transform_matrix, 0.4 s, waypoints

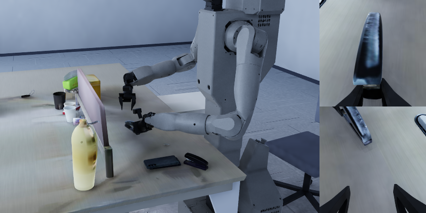R 470 -361 103, 28 71 -65, 93 -36 0, 56. L 482 -132 52, 17 -80 -58, -98 -21 1, 22. Camera 1019 1694 887, -33 -88 -34, -94 35 0
right matrix: 0.234 0.931 0.279 0.470 0.603 -0.364 0.710 -0.361 0.763 0.002 -0.647 0.103; gripper: 0.056
left matrix: 0.127 -0.977 0.169 0.482 -0.562 -0.211 -0.800 -0.132 0.817 0.007 -0.576 0.052; gripper: 0.022

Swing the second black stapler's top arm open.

right matrix: 0.191 0.957 0.218 0.480 0.630 -0.290 0.721 -0.341 0.753 0.000 -0.658 0.095
left matrix: -0.045 -0.997 -0.057 0.498 -0.574 0.072 -0.816 -0.203 0.818 -0.004 -0.576 0.038; gripper: 0.001
